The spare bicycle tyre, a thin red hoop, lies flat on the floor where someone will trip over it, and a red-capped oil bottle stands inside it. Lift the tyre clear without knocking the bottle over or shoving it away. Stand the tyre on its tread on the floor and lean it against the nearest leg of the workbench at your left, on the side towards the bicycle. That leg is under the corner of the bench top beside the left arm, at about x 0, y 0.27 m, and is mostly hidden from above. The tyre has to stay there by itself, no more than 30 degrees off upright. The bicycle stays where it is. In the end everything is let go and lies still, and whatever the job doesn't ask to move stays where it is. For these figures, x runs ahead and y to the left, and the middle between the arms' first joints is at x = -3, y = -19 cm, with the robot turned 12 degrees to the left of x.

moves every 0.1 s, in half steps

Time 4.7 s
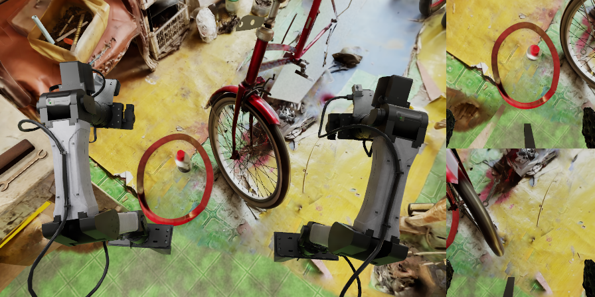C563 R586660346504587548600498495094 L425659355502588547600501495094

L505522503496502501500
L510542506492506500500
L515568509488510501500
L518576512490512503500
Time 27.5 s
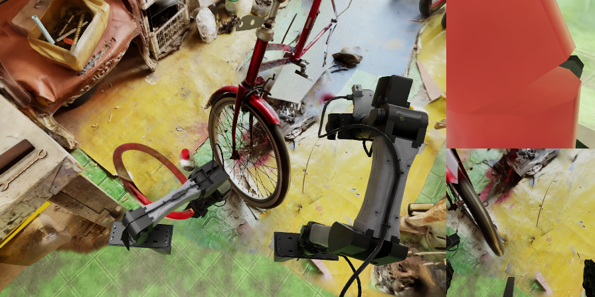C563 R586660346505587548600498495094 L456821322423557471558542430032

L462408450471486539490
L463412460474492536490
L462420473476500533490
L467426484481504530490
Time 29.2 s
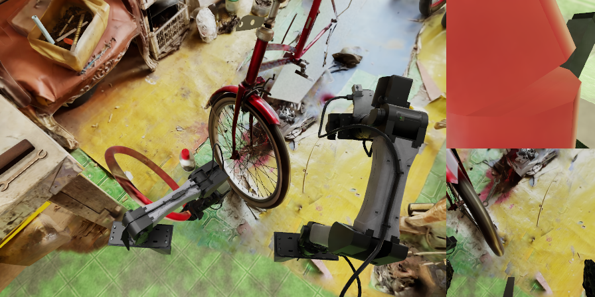C563 R586660346505587548600498495094 L451813316418543463555544429032

L497476495491500506490
L492476486492496508490
L487474474492494508490
L484476469490490511490
L485478465490488511490
L489484468492484510490
L487486464492484510490
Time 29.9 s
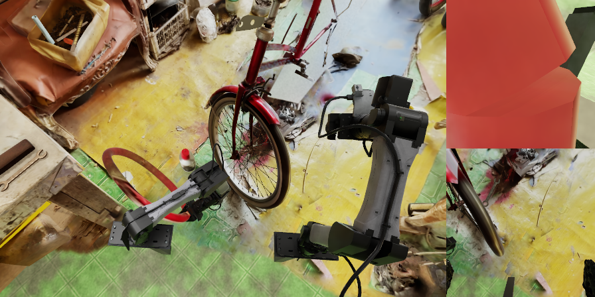C563 R586660346505587548600498495094 L451813315418542460556544430032

L481492459490482511490
L478496454488482511490
L472506449488486511490
L467512447488488511490
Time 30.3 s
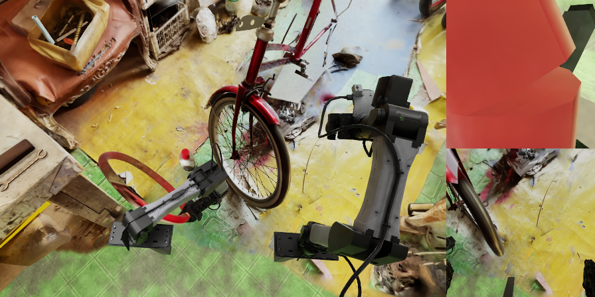C563 R586660346505587548600498495094 L450813313420541456559545433032

L467516447488492511490
L473514453490492509490
L482514461491494506490
L483514465491494506490
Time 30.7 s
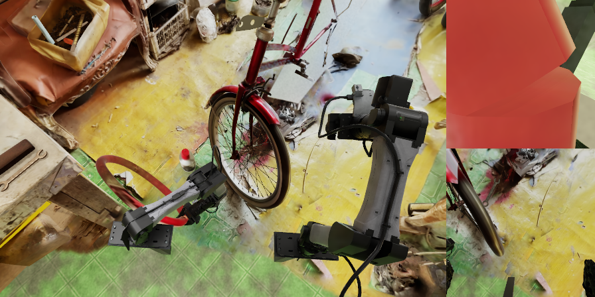C563 R586660346505587548600498495094 L448816311420539455559545433032

L482516463491494506490
L477516460489494507490
L477512459490494509490
L479506460490494509490
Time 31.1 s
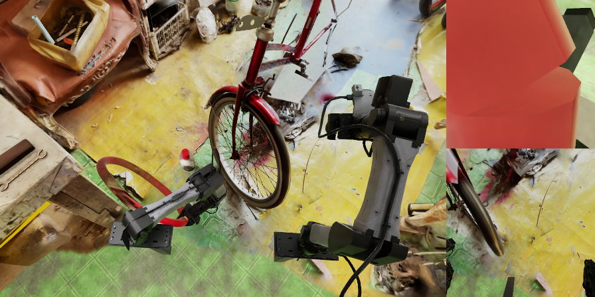C563 R586660346505587548600498495094 L448819310420540455560545434032

L480500464490494509490
L483496465490494509490
L481496466490496509490
L481494466490496509490
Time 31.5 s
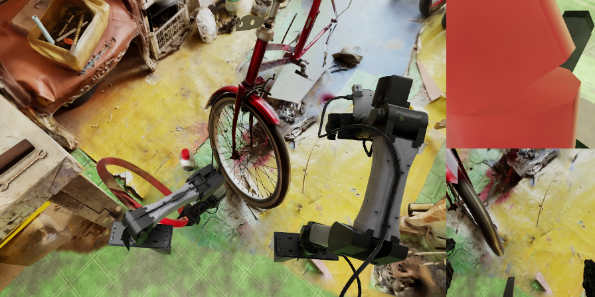C563 R586660346505587548600498495094 L448819310420540455560545434032

L478494464488496509490
L483494467490496509490
L490492476491496506490
L495488483493496504490
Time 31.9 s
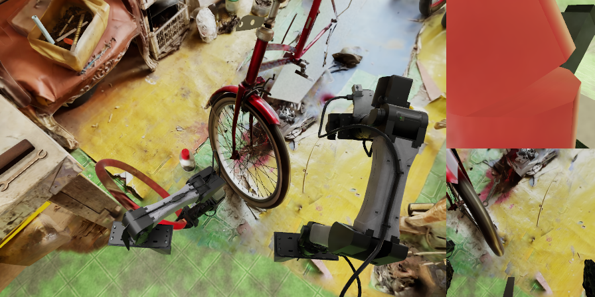C563 R586660346505587548600498495094 L446820307420538454559545433032

L499488488493496504490
L499488488495496503490
L497490490495496503490
L497492490495496503490
L497492490495496503540
L498492492495496503540
L498494492494498502540
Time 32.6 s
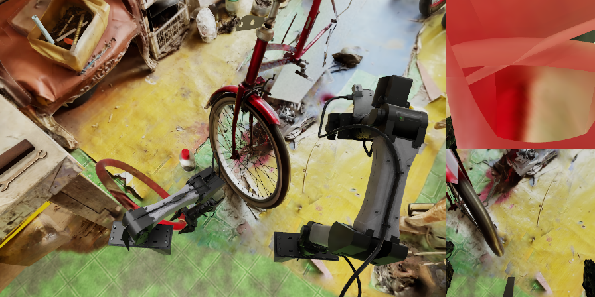C563 R586660346505587548600498495094 L444817306418532452558550435072

L504512501493502489525
L524516506497506482520
L541514508501508479508
L565504512506514474500
